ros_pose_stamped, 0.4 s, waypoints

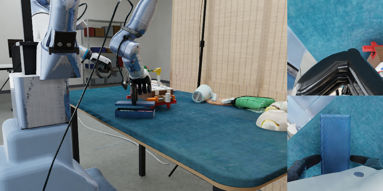R 274 -125 60, -19 16 -97, 63 78 0, 53, tips -8 88 125, -23 130 146, -25 79 89, -39 79 74, -58 82 68. L 298 224 126, -9 -57 -82, 99 -16 0, 24, tips 3 96 120, 24 117 143, 24 77 87, 39 75 74, 56 75 66. Camera -234 -966 266, 54 82 -18, 84 -55 0
right_pose: {position: {x: 0.2741, y: -0.1251, z: 0.0596}, orientation: {x: -0.331, y: -0.935, z: -0.044, w: 0.118}}
right_gripper: {position: 0.0526}
right_thumb: {thumb_x: -0.0085, thumb_y: 0.0884, thumb_z: 0.1249}
right_index: {index_x: -0.0227, index_y: 0.1299, index_z: 0.1462}
right_middle: {middle_x: -0.0247, middle_y: 0.0790, middle_z: 0.0886}
right_ring: {ring_x: -0.0390, ring_y: 0.0791, ring_z: 0.0737}
right_little: {little_x: -0.0576, little_y: 0.0822, little_z: 0.0681}
left_pose: {position: {x: 0.2975, y: 0.2237, z: 0.1256}, orientation: {x: 0.727, y: 0.617, z: -0.229, w: 0.197}}
left_gripper: {position: 0.0245}
left_thumb: {thumb_x: 0.0030, thumb_y: 0.0962, thumb_z: 0.1201}
left_index: {index_x: 0.0238, index_y: 0.1166, index_z: 0.1434}
left_middle: {middle_x: 0.0242, middle_y: 0.0774, middle_z: 0.0865}
left_ring: {ring_x: 0.0395, ring_y: 0.0749, ring_z: 0.0743}
left_little: {little_x: 0.0562, little_y: 0.0752, little_z: 0.0658}

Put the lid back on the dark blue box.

right_pose: {position: {x: 0.2739, y: -0.1254, z: 0.0489}, orientation: {x: -0.333, y: -0.934, z: -0.043, w: 0.120}}
right_gripper: {position: 0.0053}
right_thumb: {thumb_x: -0.0085, thumb_y: 0.0881, thumb_z: 0.1253}
right_index: {index_x: -0.0227, index_y: 0.1294, index_z: 0.1461}
left_pose: {position: {x: 0.2974, y: 0.2238, z: 0.1255}, orientation: {x: 0.727, y: 0.616, z: -0.229, w: 0.197}}
left_gripper: {position: 0.0308}
left_thumb: {thumb_x: 0.0028, thumb_y: 0.0967, thumb_z: 0.1194}
left_index: {index_x: 0.0238, index_y: 0.1158, index_z: 0.1431}
left_middle: {middle_x: 0.0242, middle_y: 0.0774, middle_z: 0.0864}
